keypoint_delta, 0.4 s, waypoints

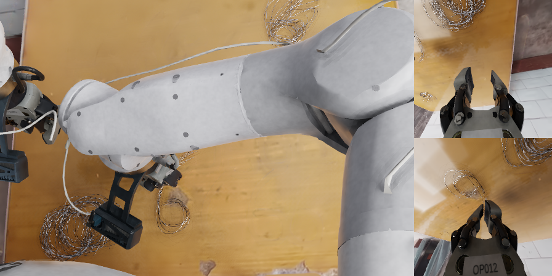R -224 815 246, -1 100 1, -86 -1 52, 1. L -402 749 316, -1 100 -9, -99 0 15, 39. Camera 851, -18 92 35, 98 19 0

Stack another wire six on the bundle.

R500508509497499500505500496 L500500500495500500504500499
